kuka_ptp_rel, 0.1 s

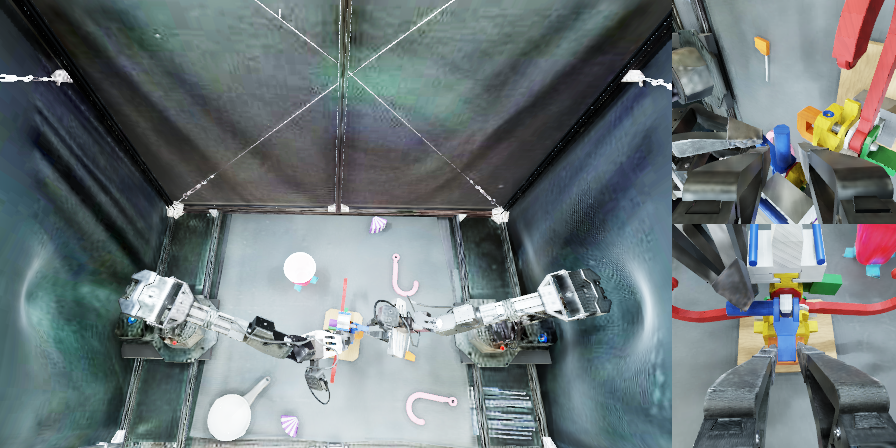R joints 8 -17 52 102 -12 -88, -17 -88 146, 8 79 -61, 99 -14 -6, 13. L joints -15 6 22 53 28 37, -43 -32 155, 19 -71 -68, 12 71 -70, 20. Camera -219 16 1240, 44 -1 -90, 1 -100 1

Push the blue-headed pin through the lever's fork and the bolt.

R: PTP_REL {A1 -0.07, A2 -0.05, A3 0.09, A4 -1.60, A5 -0.44, A6 1.81}
R: GRIP(0.0)
L: PTP_REL {A1 -0.11, A2 0.00, A3 0.08, A4 0.15, A5 0.04, A6 -0.25}
L: GRIP(18.6)
